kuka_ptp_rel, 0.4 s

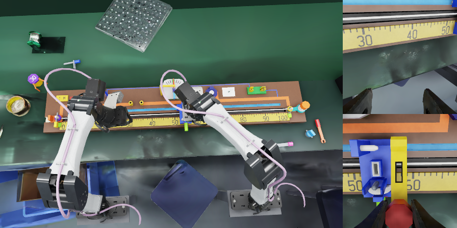R joints 36 114 96 -63 7 36, 347 -79 124, 19 -1 -98, -1 -100 1, 21. L joints -8 99 83 -70 25 -7, 319 193 171, 1 -44 -90, -3 -90 43, 46. Camera 81 24 1084, 27 -1 -96, -5 -100 0

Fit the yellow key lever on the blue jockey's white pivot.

R: PTP_REL {A1 1.14, A2 -0.27, A3 -0.32, A4 0.79, A5 0.37, A6 0.67}
R: GRIP(0.0)
L: GRIP(46.2)
